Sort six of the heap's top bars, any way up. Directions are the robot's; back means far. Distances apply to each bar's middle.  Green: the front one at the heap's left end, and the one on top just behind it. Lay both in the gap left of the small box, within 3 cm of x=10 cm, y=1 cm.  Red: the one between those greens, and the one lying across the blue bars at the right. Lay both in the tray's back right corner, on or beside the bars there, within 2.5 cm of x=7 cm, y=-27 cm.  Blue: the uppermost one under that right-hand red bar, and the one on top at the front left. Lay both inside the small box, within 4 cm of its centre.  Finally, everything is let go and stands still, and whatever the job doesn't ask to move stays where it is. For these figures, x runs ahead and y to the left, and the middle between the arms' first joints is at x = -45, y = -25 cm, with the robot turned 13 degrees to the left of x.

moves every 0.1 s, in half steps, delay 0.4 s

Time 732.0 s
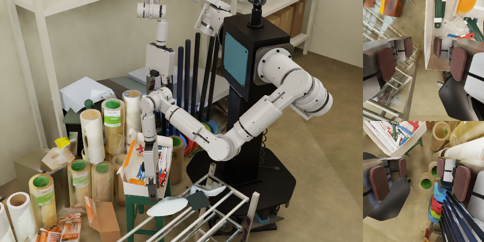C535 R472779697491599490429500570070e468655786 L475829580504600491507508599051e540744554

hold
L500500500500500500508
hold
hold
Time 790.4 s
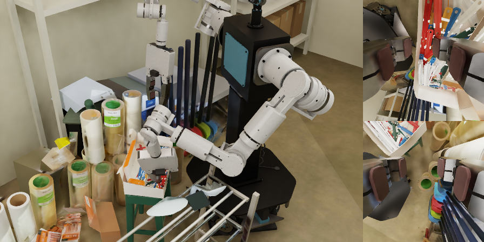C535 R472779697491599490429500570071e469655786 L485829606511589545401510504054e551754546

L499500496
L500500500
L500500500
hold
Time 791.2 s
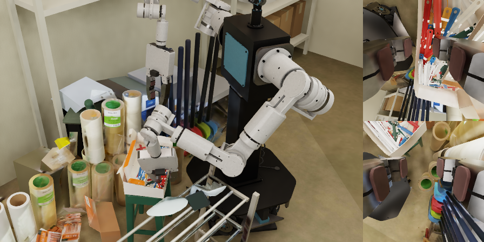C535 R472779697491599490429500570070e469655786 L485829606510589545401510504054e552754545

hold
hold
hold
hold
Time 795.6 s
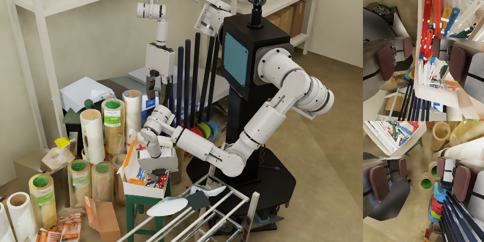C535 R472779697491599490429500570070e469655786 L485829606510589545401510504054e552754545

L507490498
L515498499
L518502498
L517500500
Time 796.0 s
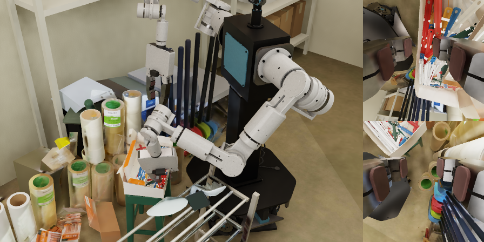C535 R472779697491599490429500570070e469655786 L486828606511589545401510504054e552754545

L510504502
L504508501
L501506504
L500502511
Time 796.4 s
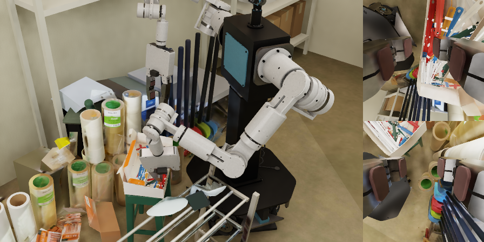C535 R472779697491599490429500570071e469655786 L488826606510589545401509504054e553755545

L501496515
L503492516
L500496511
hold
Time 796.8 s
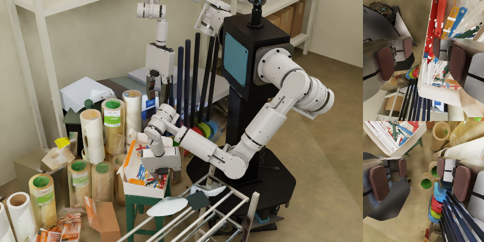C535 R472779697491599490429500570070e469655786 L488827606510589545401509503054e554756545

hold
hold
hold
hold
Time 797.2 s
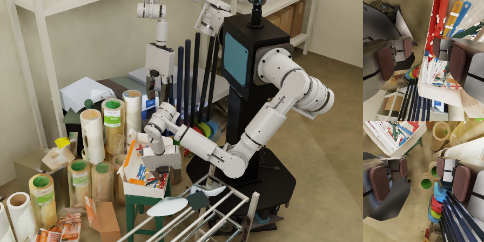C535 R472779697491599490429500570070e469655786 L489827608511589545401510503054e553757546

hold
hold
hold
hold
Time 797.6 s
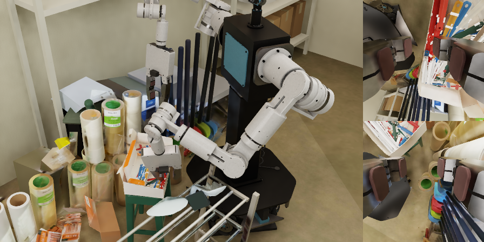C535 R472779697491599490429500570071e469655786 L489827608511589544401510503054e553757546

hold
hold
hold
hold
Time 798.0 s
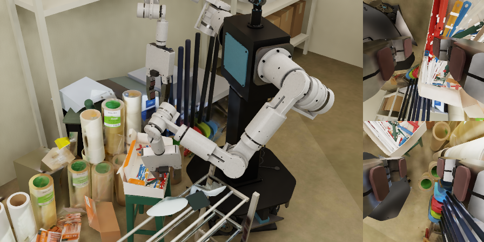C535 R472779697491599490429500570070e469655786 L489827608511589544401510503054e553757546

hold
hold
hold
hold
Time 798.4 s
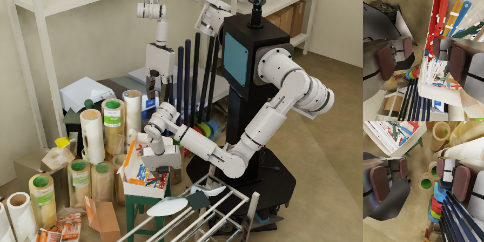C535 R472779697491599490429500570070e469655786 L489827608511589544401510503054e553757546

hold
hold
hold
hold
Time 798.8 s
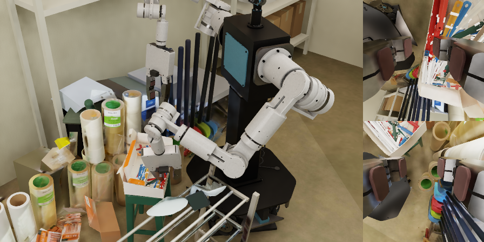C535 R472779697491599490429500570071e469655786 L489827608511589544401510503054e553757546

hold
hold
hold
hold
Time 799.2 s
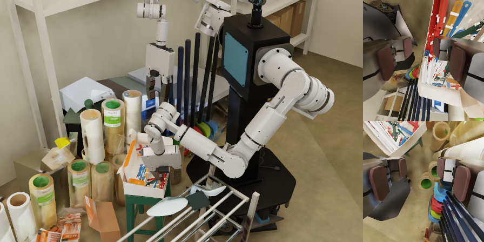C535 R472779697491599490429500570070e469655786 L489827608511589544401510503054e553757546

hold
hold
hold
hold
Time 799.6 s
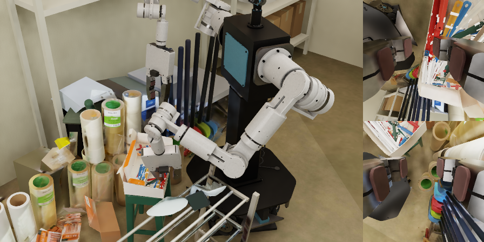C535 R472779697491599490429500570070e469655786 L489827608511589544401510503054e553757546

hold
hold
hold
hold
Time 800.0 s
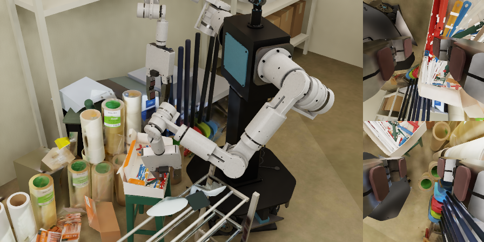C535 R472779697491599490429500570071e469655786 L489827608511589544401510503054e553757546

hold
hold
hold
hold
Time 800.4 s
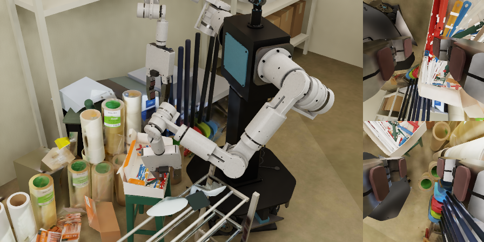C535 R472779697491599490429500570070e469655786 L489827608511589544401510503054e553757546

hold
hold
hold
hold
